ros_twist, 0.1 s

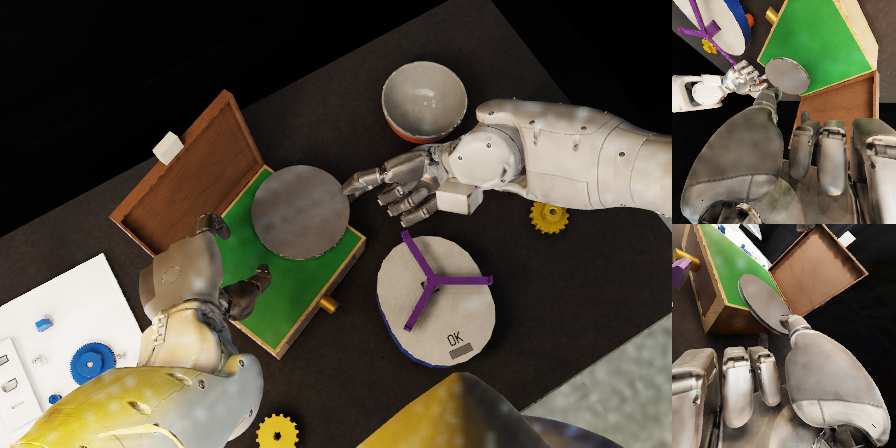R 488 -144 70, 14 99 -3, 1 3 100, 33, tips -45 -73 196, -41 -115 199, -22 -78 99, -2 -81 93, 16 -87 81. L 450 28 187, 12 -40 -91, 96 28 0, 51, tips -49 66 193, -47 130 199, -20 79 100, 0 81 94, 18 85 83. Camera 222 31 955, 26 -15 -95, -50 -86 0

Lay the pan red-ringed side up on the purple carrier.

right_twist: {linear: {x: 0.010, y: 0.053, z: -0.007}, angular: {x: 0.00, y: 0.00, z: 0.00}}
right_gripper: {position: 0.035}
right_thumb: {thumb_x: 0.000, thumb_y: 0.000, thumb_z: 0.000}
right_index: {index_x: 0.000, index_y: 0.000, index_z: 0.000}
right_middle: {middle_x: 0.000, middle_y: 0.000, middle_z: 0.000}
right_ring: {ring_x: 0.000, ring_y: 0.000, ring_z: 0.000}
right_little: {little_x: 0.000, little_y: 0.000, little_z: 0.000}
left_twist: {linear: {x: 0.000, y: 0.000, z: 0.000}, angular: {x: 0.00, y: 0.00, z: 0.00}}
left_gripper: {position: 0.052}
left_thumb: {thumb_x: 0.000, thumb_y: 0.000, thumb_z: 0.000}
left_index: {index_x: 0.000, index_y: 0.000, index_z: 0.000}
left_middle: {middle_x: 0.000, middle_y: 0.000, middle_z: 0.000}
left_ring: {ring_x: 0.000, ring_y: 0.000, ring_z: 0.000}
left_little: {little_x: 0.000, little_y: 0.000, little_z: 0.000}
